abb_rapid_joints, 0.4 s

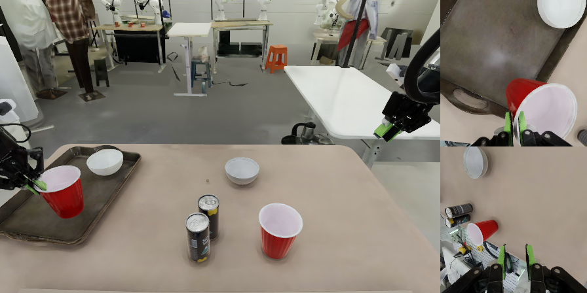R joints 11 -11 -29 -116 23 91 -29, 454 -447 251, -9 53 -84, 14 -83 -54, 30. L joints -10 -44 15 -160 -6 126 -24, 353 395 155, 16 -26 -95, 48 -82 30, 8. Camera -90 -35 569, 83 0 -55, 0 -100 1
T_ROB_R: MoveAbsJ [11.5,-10.6,-28.7,-115.7,23.2,91.0,-29.0], vmax, fine, tool0;
T_ROB_R: g_MoveTo 29.5;
T_ROB_L: MoveAbsJ [-9.7,-44.4,14.9,-159.9,-5.9,125.7,-23.8], vmax, fine, tool0;
T_ROB_L: g_MoveTo 8.0;

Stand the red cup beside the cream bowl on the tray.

T_ROB_R: g_MoveTo 30.3;
T_ROB_L: MoveAbsJ [-8.7,-44.4,16.4,-160.0,-4.9,125.3,-21.9], vmax, fine, tool0;
T_ROB_L: g_MoveTo 7.7;
